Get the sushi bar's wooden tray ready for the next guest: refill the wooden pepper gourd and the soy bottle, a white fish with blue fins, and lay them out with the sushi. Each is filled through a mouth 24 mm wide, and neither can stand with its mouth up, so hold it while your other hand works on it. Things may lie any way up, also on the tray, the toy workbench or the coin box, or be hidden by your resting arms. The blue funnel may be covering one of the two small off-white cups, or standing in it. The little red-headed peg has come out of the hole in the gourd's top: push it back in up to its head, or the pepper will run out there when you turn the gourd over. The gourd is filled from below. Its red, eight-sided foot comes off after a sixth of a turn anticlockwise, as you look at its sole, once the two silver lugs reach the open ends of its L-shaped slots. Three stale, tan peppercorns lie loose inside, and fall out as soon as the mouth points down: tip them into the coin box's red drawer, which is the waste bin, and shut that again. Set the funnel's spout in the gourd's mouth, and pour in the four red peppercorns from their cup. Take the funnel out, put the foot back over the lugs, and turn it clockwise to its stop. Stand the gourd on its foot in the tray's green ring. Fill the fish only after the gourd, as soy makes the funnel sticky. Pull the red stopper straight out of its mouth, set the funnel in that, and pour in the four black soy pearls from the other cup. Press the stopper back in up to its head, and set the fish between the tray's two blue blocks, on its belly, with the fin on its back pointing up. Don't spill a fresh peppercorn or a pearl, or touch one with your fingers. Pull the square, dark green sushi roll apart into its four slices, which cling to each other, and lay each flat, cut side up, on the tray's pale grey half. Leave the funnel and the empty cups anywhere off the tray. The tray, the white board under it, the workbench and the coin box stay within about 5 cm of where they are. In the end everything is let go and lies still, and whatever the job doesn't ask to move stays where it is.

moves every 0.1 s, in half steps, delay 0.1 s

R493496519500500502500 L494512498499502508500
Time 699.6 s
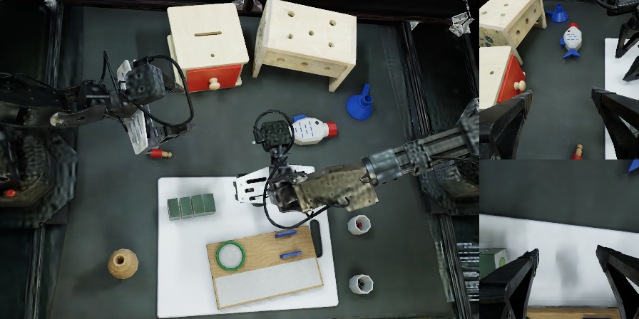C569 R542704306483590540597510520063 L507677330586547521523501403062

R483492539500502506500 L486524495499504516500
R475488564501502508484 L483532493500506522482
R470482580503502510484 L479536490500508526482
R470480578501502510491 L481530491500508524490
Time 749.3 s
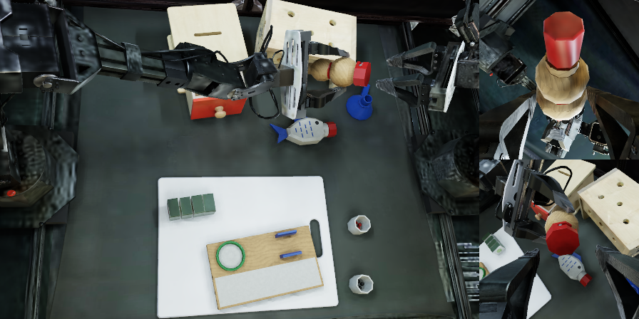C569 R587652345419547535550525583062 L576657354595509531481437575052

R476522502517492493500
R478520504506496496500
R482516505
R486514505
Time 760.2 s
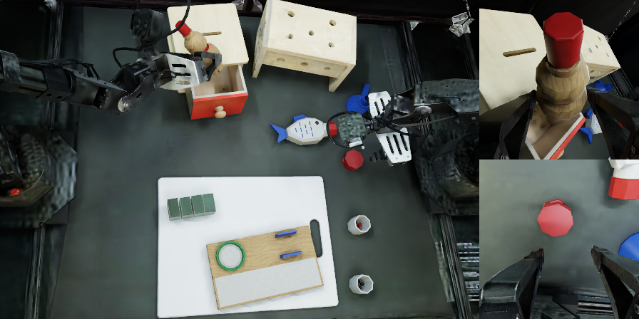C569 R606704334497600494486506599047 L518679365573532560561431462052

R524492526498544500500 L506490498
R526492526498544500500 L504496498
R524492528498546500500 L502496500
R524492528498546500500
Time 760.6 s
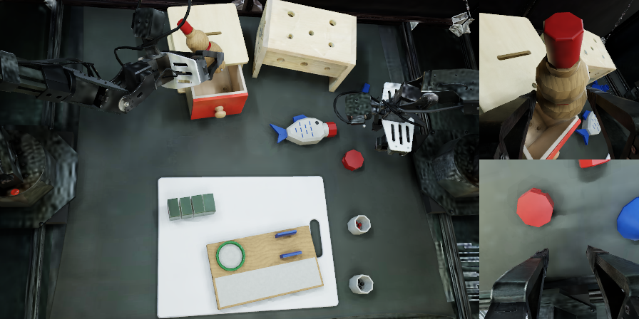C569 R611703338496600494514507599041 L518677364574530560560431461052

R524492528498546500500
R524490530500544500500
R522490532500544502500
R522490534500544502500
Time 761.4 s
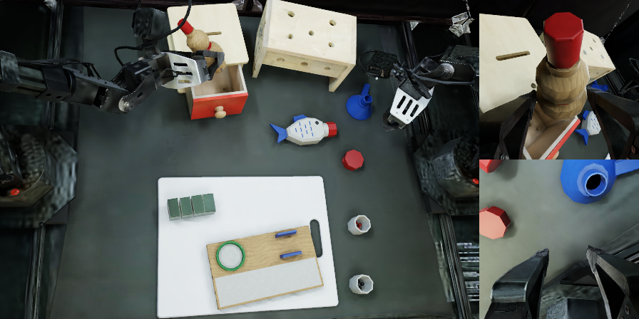C569 R620701348493600496564508577041 L519677364574530560560431460052

R513486541498546502500
R506486547500546502500
R502486548498544502500
R498490550496544502500
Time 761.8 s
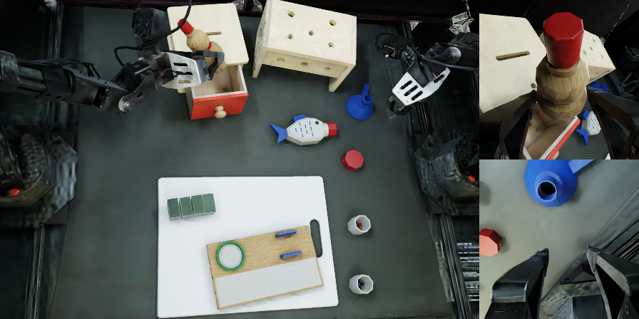C569 R623700353492600496582509556041 L519677364574530560560431460052

R496492550496544500500
R490494549494544500500
R486494549492544499500
R484498549490544499500
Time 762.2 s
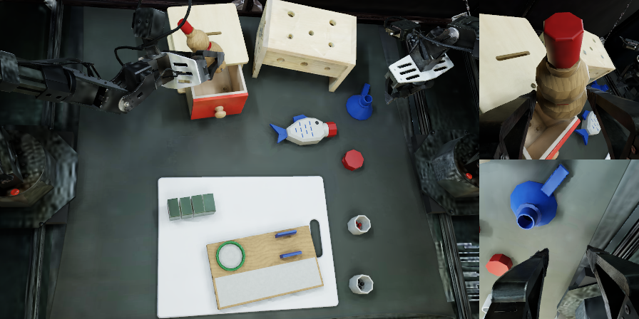C569 R623700360492600494594510532041 L519677364574530560560431460052

R482500547490544499500
R481502543490542499500
R477504542490542499500
R475506538488542497500
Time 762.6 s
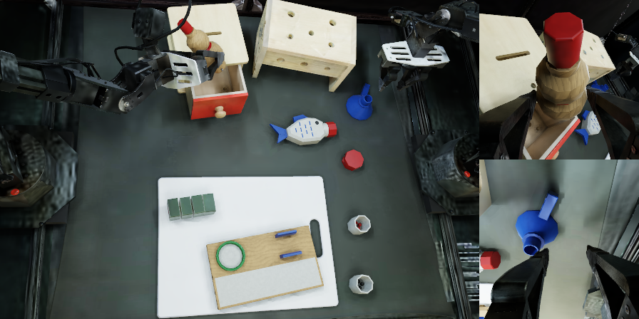C569 R620701366491599490599509505041 L519677364574530560560431460052

R475506536488538497500
R482502527492526499500
R484502523494522500500
R484500521494522500500
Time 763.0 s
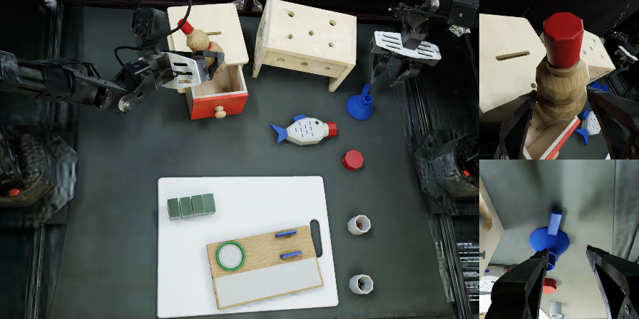C569 R617703370491598484598507483041 L519677364574530560560431460052

R484500521494522500500
R486500521496520498500
R491498515498512500500
R489498515498512500500
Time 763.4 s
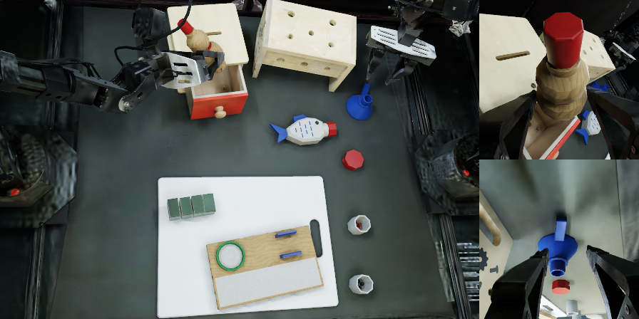C569 R615704372490598481596504472041 L519677364574530560560431460052

R487498517496516500500
R489498517498516500500
R491494513500508500500
R493494510
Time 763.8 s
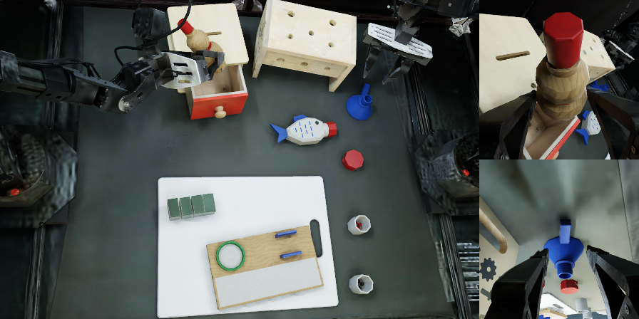C569 R614705373490597479593503465041 L519677364574530560560431460052

R495494510
R495492510
R495492510
R496494506
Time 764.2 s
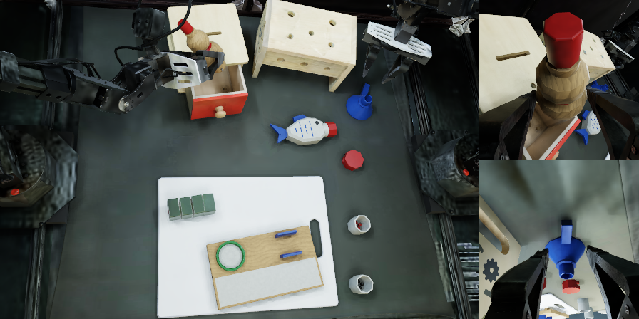C569 R613704373489597479593503464041 L519677364574530560560431460052

R498496504
hold
hold
hold
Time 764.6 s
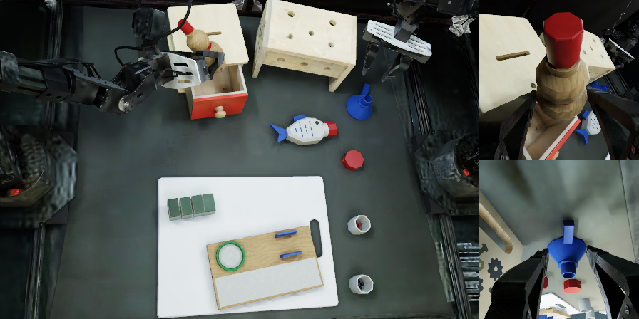C569 R613704374489597480593503463041 L519677364574530560560431460052

hold
R503524492502502500500 L500470500
R503546484504506500500 L500442498
R504554478 L501446492490500495490
R500552478 L501468484481500491490
R498542478 L500484472469502486490
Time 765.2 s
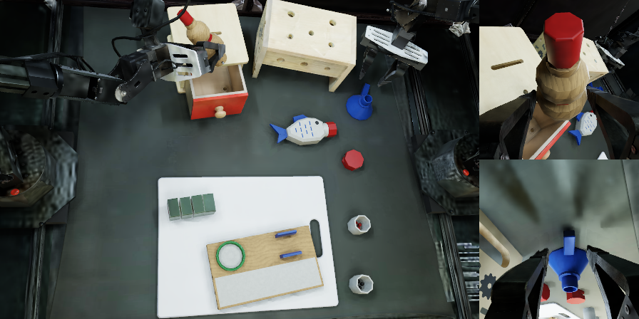C569 R613710374488598483592505460041 L518670364574531559560430462052

R498534480 L501482464463506483490
R499522482 L501480460459506483490
R501514484496496498500 L499478462459506483490
R503510484496496498500 L499480462457506483490
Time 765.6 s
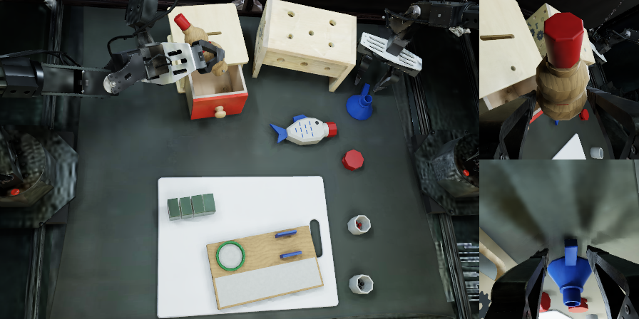C569 R612714373488598484591505460041 L518667357579537549552418477052

R503508486 L499480462457506481490
R501508486 L499480462457508481490
R501508486 L499478462457508481490
R501504488498498498465 L501476462459508481490
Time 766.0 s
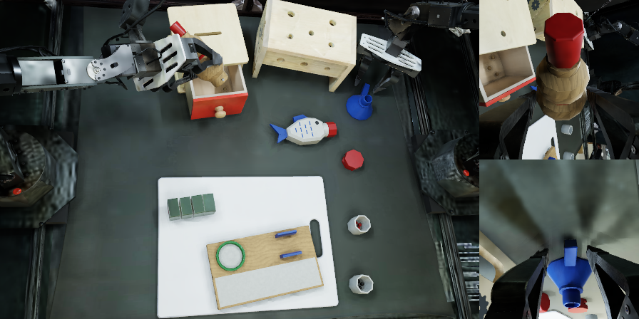C569 R612714372488598483592504460041 L517664350585539536543410497052

R503504492498498500465 L501478462459508481490
R502502498498500500479 L501478462457510481490
R502502500500500500493 L501478462457510481490
R502502498498500500493 L499482462457510481490
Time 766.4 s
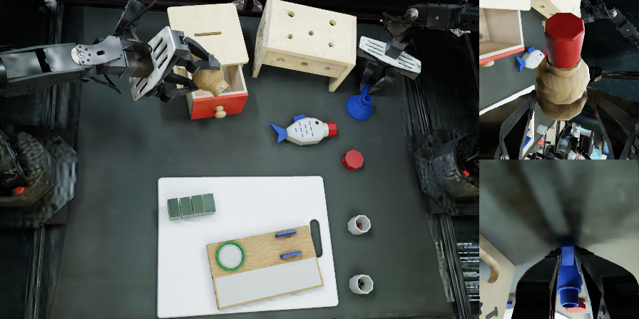C569 R612715371489598482592503461014 L516659343590537522533407517052

R502500500500500500493 L499482458457510481490
L497484458457512481490
L497486458455512483490
R500478500 L497486460455512483490
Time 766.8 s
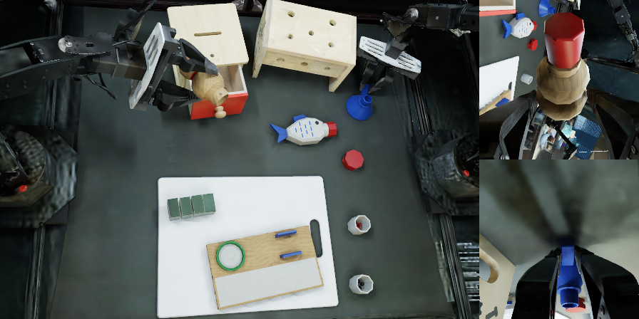C569 R612715371489598482592504461014 L516655337595530508525410537052

R502456500 L497486456455512481490
R500436502 L497486458455514481490
R495426510 L497484460455514481490
R482426503514502505490 L497486462455514483490
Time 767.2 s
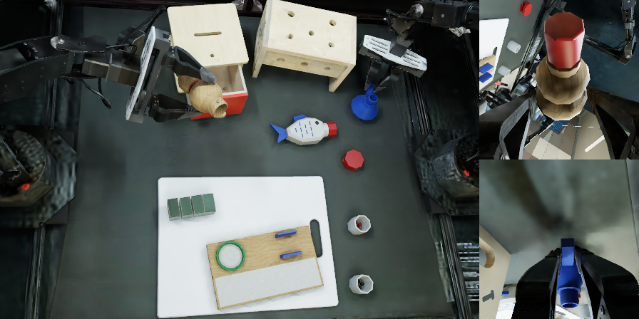C569 R614709369490597479593501462014 L515652330598519495519419555052

R470428494522502506490 L499488464453514482490
R459426483530500506490 L498490468457514485490
R456426471532498506490 L498492474461512487490
R456430469532498506490 L500492478465510487490
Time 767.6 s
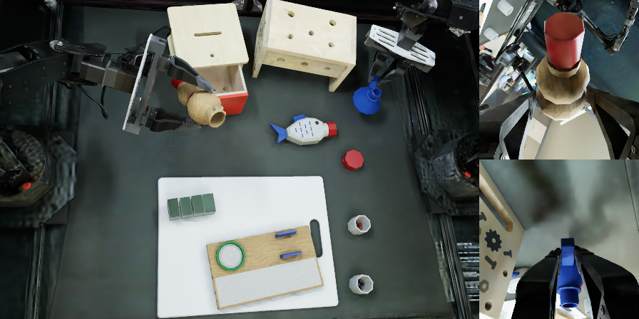C569 R609698367488599491592507461014 L514649324598507483517431570052

R458430469534498507490 L500488478465510487490
R458430469536498507490 L498490476463512487490
R462438473532498506490 L500490478467512489490
R460438471534498507490 L498490478465512489490
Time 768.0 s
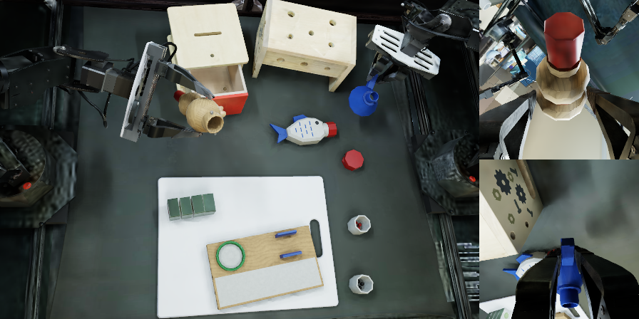C569 R602688361486599509591517463014 L513647320597497476517442580052

R460434471536500507490 L498488476463512489490
R462442475532496506490 L498490476467512489490
R458436477535496509490 L498490474465514489490
R454430476539498511490 L498488474461516487490
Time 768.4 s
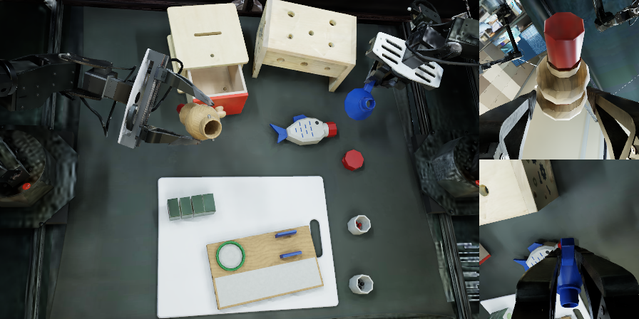C569 R597681355485595527591524466014 L513645316595487471520454587052

R459440479531496508490 L498488480469512490490
R458438477533494509490 L498488478467514489490
R455430479539500509490 L496486474463516489490
R461442479529496508490 L496490480469514492490
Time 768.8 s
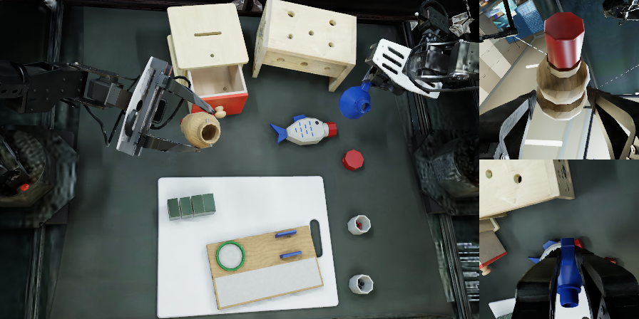C569 R592673351482587545590533472014 L513642312591475466525467591052

R460442477531496508490 L496490478467516491490
R455438479537500509490 L496488478461518491490
R446430466545498509490 L494484467457522489490
R445428462547498510490 L492482467457522487490
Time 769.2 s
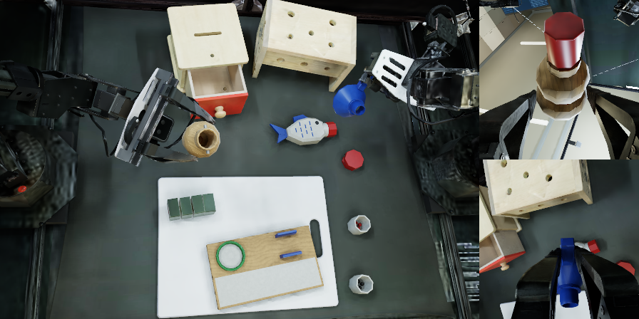C569 R585665346479576562589541480014 L512640307585464462533482593052

R445428464549498510490 L492482467457522487490
R446430466549498510490 L492482467457524487490
R447432464549498512490 L494484473463520489490
R449432462547500512490 L493488481469516490490
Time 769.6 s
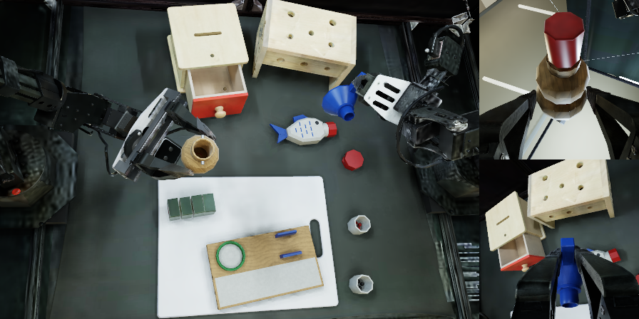C569 R577657340476555580588548494014 L511637300576449460545498589052

R464448475531500510490 L496492494478508494490
R468454477527500510490 L498496502488502497490
R467454479527500510490 L500498506492500499490
R468454473529500510490 L500498506494500500490
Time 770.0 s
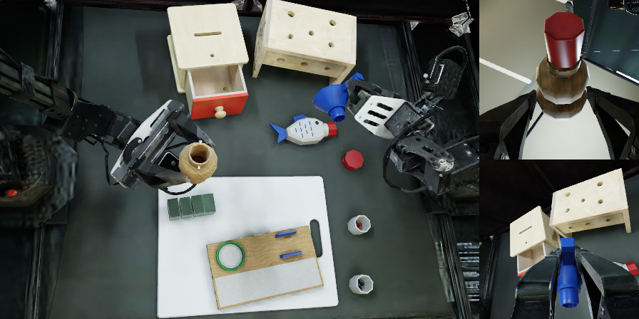C569 R571651336475537589586550504014 L511636298573443461550504587052

R476464478519498509490 L500498504494500500490
R479466482515500509490 L500498504494500500490
R479466486515500509490
R481468485515500509490
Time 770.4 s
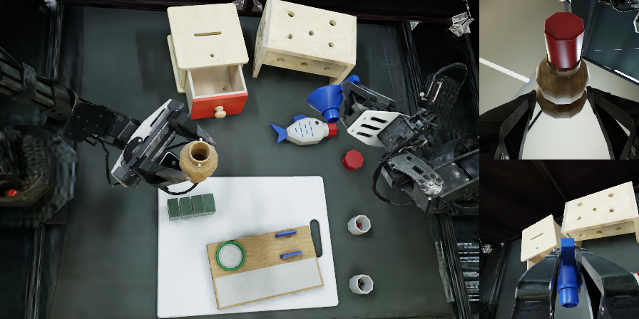C569 R568648333474525593586551510014 L511636299572442463549506587052

R483468485513498509490
R483472485511498509490
R483472485511498509490
R485472485511500509490
